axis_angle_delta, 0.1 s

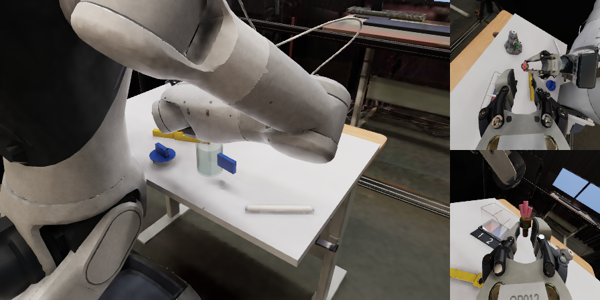R 432 78 170, 85 53 1, 48 -78 40, 21. L 435 136 228, 20 -85 -49, -88 -38 29, 31. Camera -253 -539 490, 67 52 -53, 61 -79 0

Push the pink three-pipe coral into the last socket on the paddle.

right position: 0.1 -0.2 -0.1; rotation: -0.43 -0.24 -0.87 0.2; gripper: 0.0
left position: 0.2 -0.6 -0.4; rotation: 0.94 -0.31 0.16 0.1; gripper: 3.0
